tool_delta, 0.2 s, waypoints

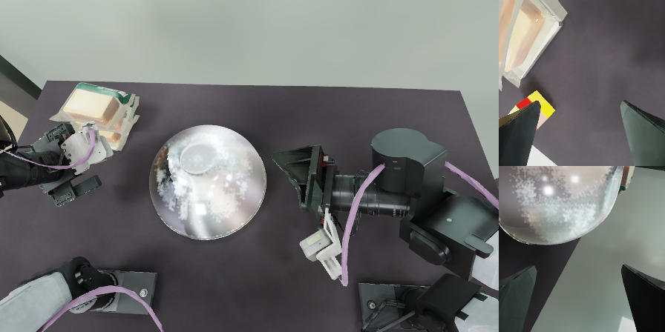R 58 410 164, -88 43 21, -41 -90 11, 87. L -387 478 203, 15 86 49, 43 39 -81, 82. Camera 555, -2 92 39, 100 3 0

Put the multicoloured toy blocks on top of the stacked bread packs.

R500498501501500500501 L478462490502498477499
